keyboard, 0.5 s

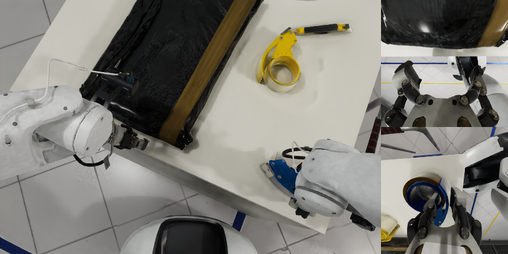R 260 722 16, 21 97 -11, -46 0 -89, 25. L -161 688 160, 7 98 16, 91 1 -41, 120. Camera 760, 0 97 25, 100 0 0

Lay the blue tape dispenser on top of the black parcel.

R> a1 r23 w2 e4 x25 L> d20 r3 s8 i6 e4 l3
